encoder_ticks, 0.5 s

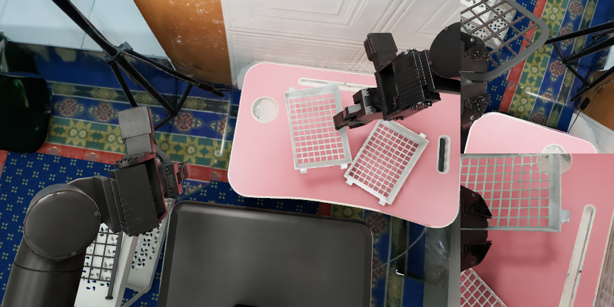R joints -42 -27 67 -57 -86 57 -17, 357 -161 106, -4 20 -98, 20 -96 -21, 2. L joints 35 12 3 -132 63 64 57, 191 223 218, 26 9 -96, 27 -96 -2, 13. Camera 129 35 867, 17 10 -98, 10 -99 -8
1574,1739,2806,1398,1064,2692,1850,2,2446,2181,2083,547,2769,2779,2693,13

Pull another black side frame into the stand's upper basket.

1795,1756,2594,1378,961,2471,1679,0,2416,2157,2169,720,2894,2705,2916,0
